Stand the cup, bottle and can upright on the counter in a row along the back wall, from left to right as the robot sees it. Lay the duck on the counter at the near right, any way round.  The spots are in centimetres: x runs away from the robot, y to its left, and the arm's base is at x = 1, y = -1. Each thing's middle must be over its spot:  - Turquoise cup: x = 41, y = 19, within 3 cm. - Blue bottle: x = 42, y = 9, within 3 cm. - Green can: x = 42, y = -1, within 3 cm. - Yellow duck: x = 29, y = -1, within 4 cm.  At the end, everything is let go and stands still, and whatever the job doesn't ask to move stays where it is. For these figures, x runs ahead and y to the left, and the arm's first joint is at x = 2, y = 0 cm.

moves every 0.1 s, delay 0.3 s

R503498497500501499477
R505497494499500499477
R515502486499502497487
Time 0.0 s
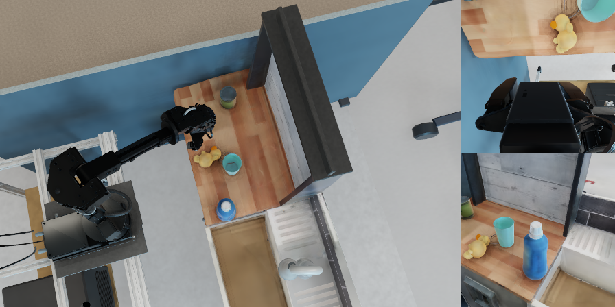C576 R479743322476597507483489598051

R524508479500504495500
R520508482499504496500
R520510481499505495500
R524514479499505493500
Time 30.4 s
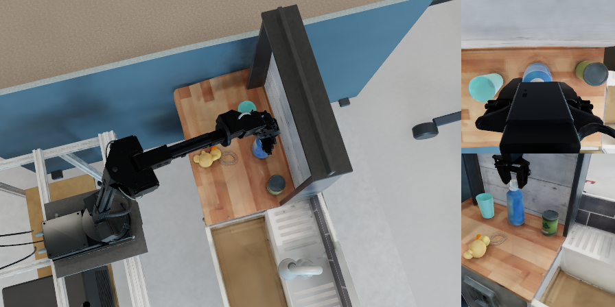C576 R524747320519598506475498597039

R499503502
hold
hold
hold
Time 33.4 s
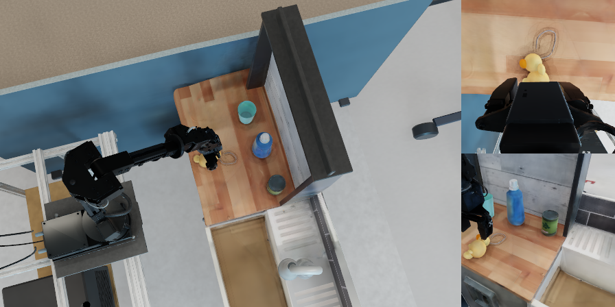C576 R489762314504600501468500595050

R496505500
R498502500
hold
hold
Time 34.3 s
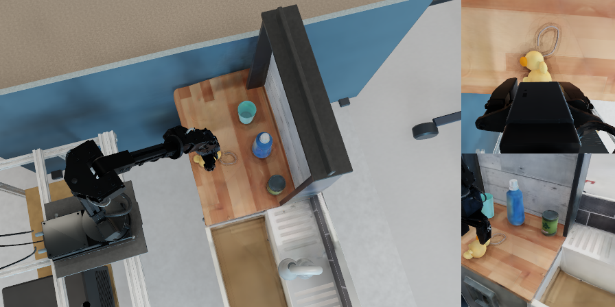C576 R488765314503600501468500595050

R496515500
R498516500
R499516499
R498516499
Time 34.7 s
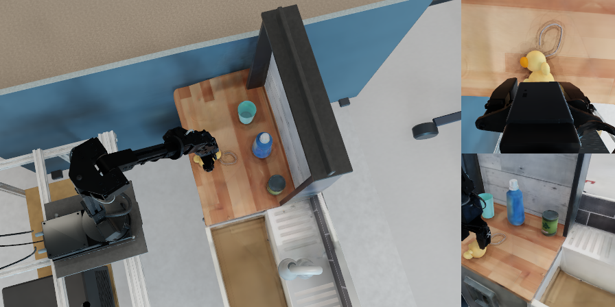C576 R487769314503600501468500595050

R498511499
R498507499
R499505500
R499504500
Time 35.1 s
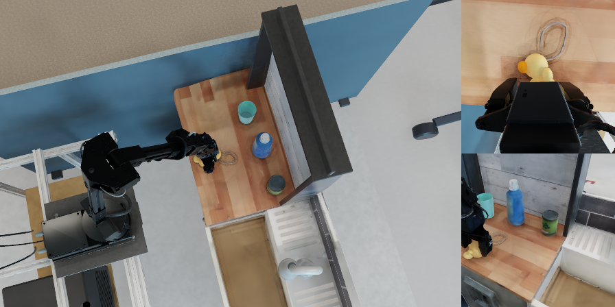C576 R487775314503600501468500595050

R499502500500500501460
R499500500500499501460
R500499500500500500463
R500500500500500500464
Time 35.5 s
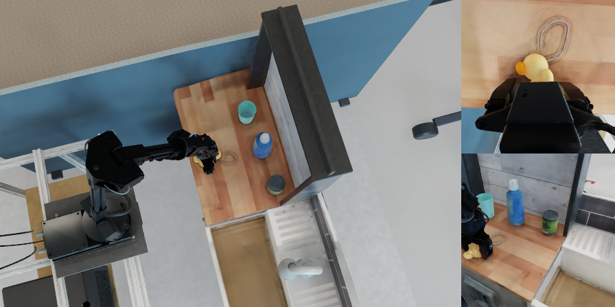C576 R487776314502600501469500595038

R500500500500500500465
hold
R500496500
R500493500
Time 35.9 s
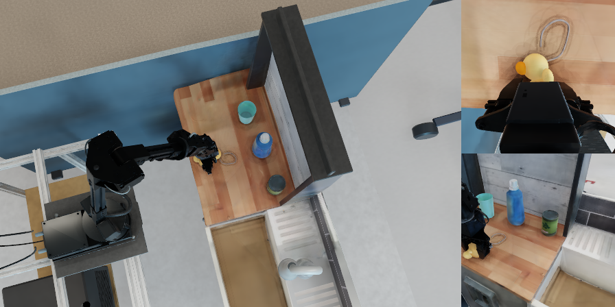C576 R487776314502600501469499595036

R500486500
R499481500
R501482501
R502487501
R501492500
R501496500
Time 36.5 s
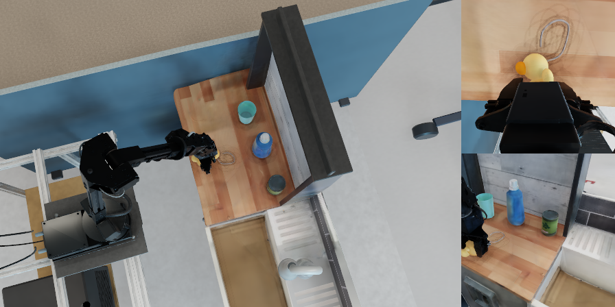C576 R485772314501600501469500595036

R501497500
R501498500
R501498500
R501498500
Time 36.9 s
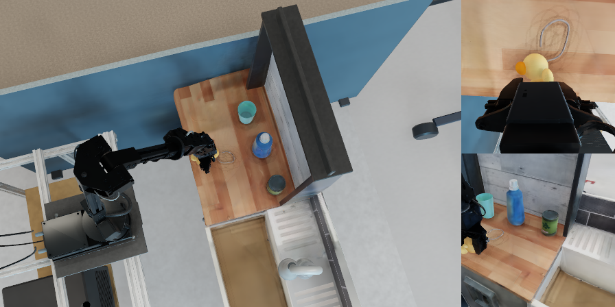C576 R485771314500600500469500595036

R501498500
hold
hold
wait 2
R501496496
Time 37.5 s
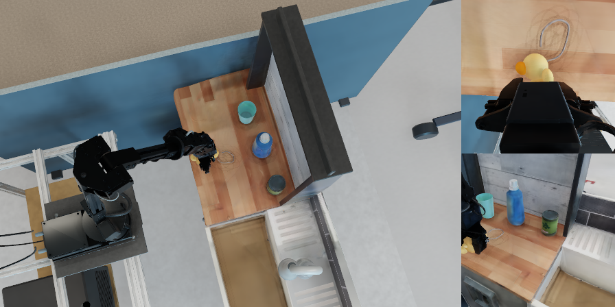C576 R485770314500600500469500595036

R502493492500501500490
R506495479500504500490
R510499467500506500490
R509501470500507500490
R508503469500508500490
R509505466500508500490
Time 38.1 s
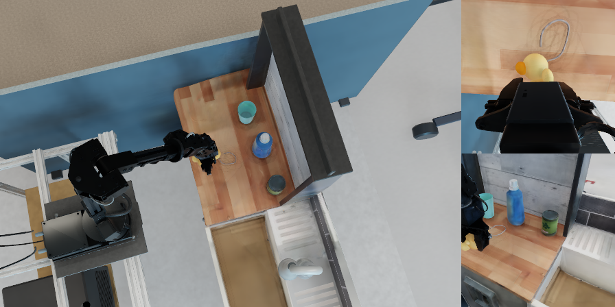C576 R488768309502600501470500595036

R510505465500509500490
R508504473500507500490
R506508479500506500490
R504512483501505500490
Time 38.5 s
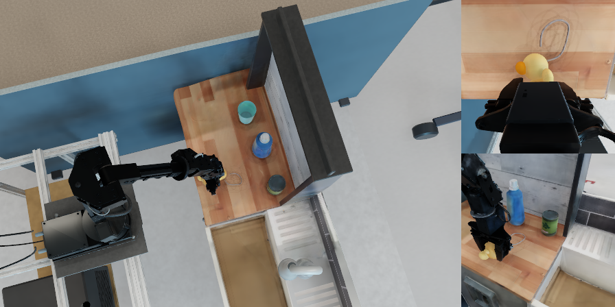C576 R491769297501600499477501597036

R503511485501504500490
R500512487500504501490
R500510489500504501490
R499508491
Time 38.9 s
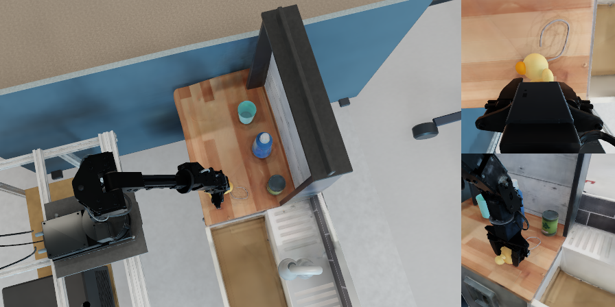C576 R494770291503600500482500598036

R500508494
R499509497
R498511497
R498510497
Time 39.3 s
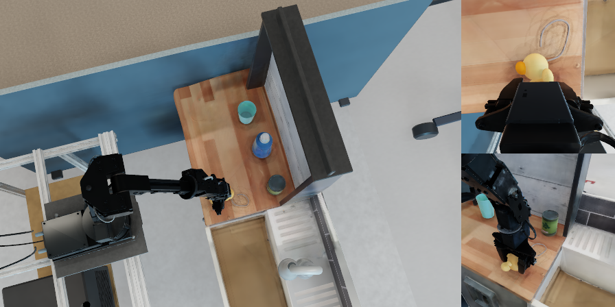C576 R495773288502600500484500599036

R497508497500502501516
R498505497500502500516
R499503498500501500513
R498503498
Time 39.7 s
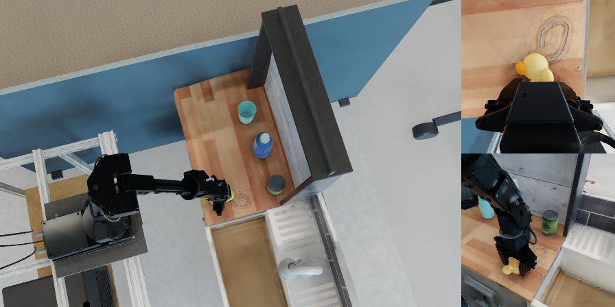C576 R495775288502600500484500599037

R498503498
R499502498
R499502498
R499501499
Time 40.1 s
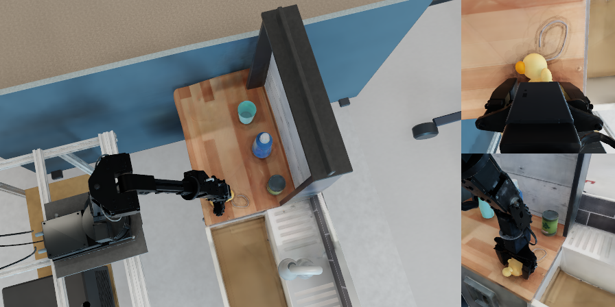C576 R495775288502600500484500599050

hold
hold
hold
R502494500
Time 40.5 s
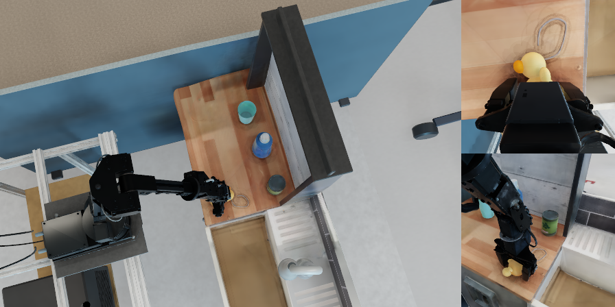C576 R494776288502600500485500599050

R504487500
R504479500
R502473500
R503467501
R501466500
R489463498
R478461496
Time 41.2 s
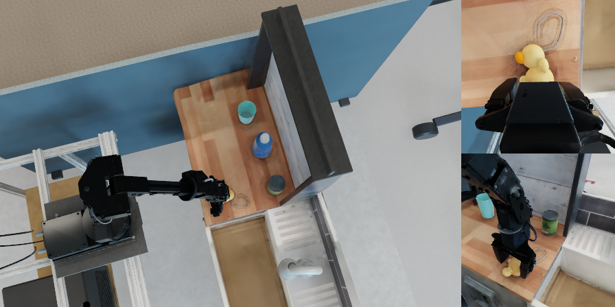C576 R493768288498600501486499599050

R480469497
R483481497
R491491499
R495496499
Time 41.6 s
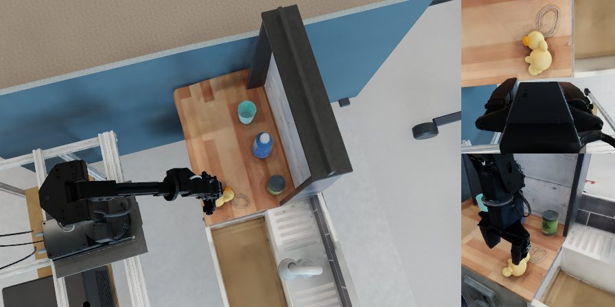C576 R487755287501600502486498599050

R498498499
R498498499
R498499500
R498499500
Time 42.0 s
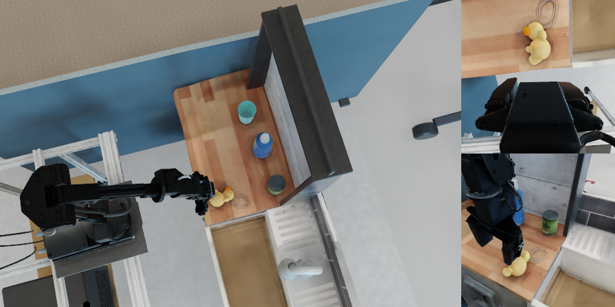C576 R485753287502600502486498599050

hold
hold
hold
hold
hold
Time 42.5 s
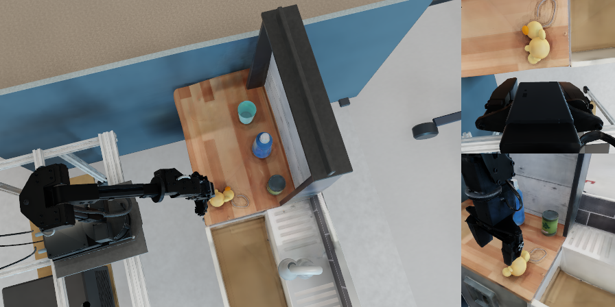C576 R485753286501600501486499599050

hold
hold
hold
hold
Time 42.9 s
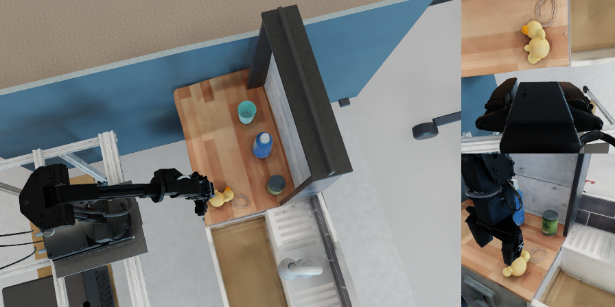C576 R485753286501600501486499599050

hold
hold
hold
hold
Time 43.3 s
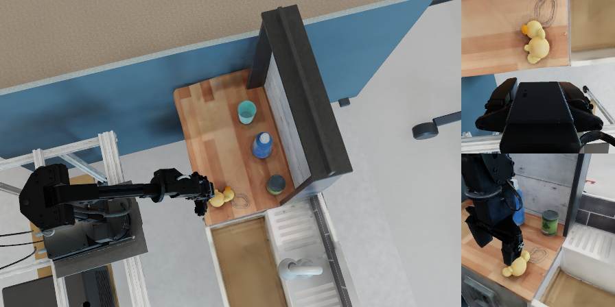C576 R485753286501600501486499599050

hold
hold
hold
hold
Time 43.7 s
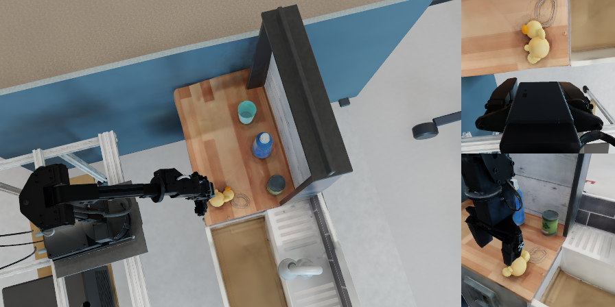C576 R485753286501600501486499599050

done
